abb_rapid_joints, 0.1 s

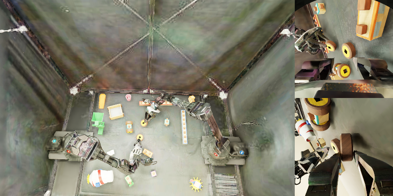R joints -43 43 -7 63 74 -23, 183 12 39, -66 54 -53, 28 -47 -84, 19. L joints -23 29 17 59 74 -35, 25 63 56, 83 -17 -53, -48 28 -83, 44. Camera -219 11 1244, 44 0 -90, 3 -100 2
T_ROB_R: MoveAbsJ [-42.7,42.5,-6.7,62.9,73.8,-22.5], vmax, fine, tool0;
T_ROB_R: g_MoveTo 19.3;
T_ROB_L: MoveAbsJ [-23.4,28.8,16.8,58.7,74.0,-35.0], vmax, fine, tool0;
T_ROB_L: g_MoveTo 44.3;

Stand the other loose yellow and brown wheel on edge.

T_ROB_R: MoveAbsJ [-42.7,43.3,-6.8,62.8,73.8,-22.6], vmax, fine, tool0;
T_ROB_R: g_MoveTo 0.0;
T_ROB_L: g_MoveTo 44.7;
